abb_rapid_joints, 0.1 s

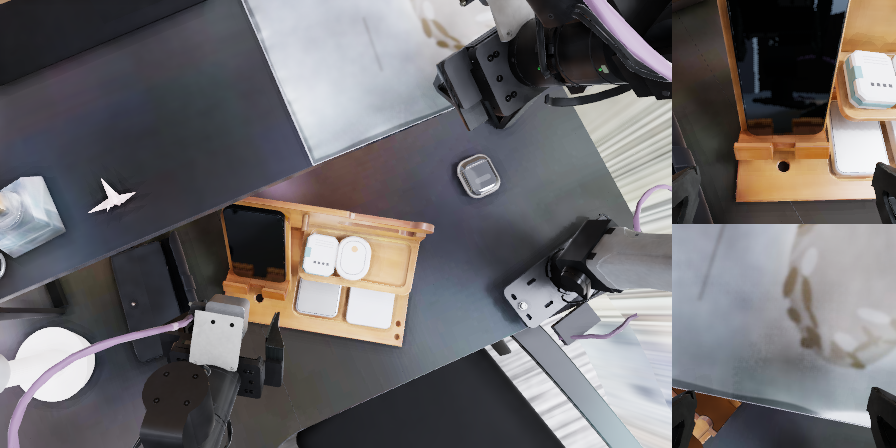R joints 15 74 91 -80 7 14, 270 -259 311, 47 0 -88, 0 -100 0, 90. L joints -40 55 28 -14 4 2, 218 109 140, 52 -54 -66, -70 -71 2, 90. Camera 151 5 787, 14 -10 -99, -58 -81 0
T_ROB_R: MoveAbsJ [15.0,74.1,91.5,-80.0,7.0,13.5], vmax, fine, tool0;
T_ROB_R: g_MoveTo 89.6;
T_ROB_L: MoveAbsJ [-40.3,54.9,28.1,-14.1,4.3,2.0], vmax, fine, tool0;
T_ROB_L: g_MoveTo 89.6;

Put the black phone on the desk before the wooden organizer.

T_ROB_L: MoveAbsJ [-42.6,55.6,24.5,-4.7,2.1,1.2], vmax, fine, tool0;
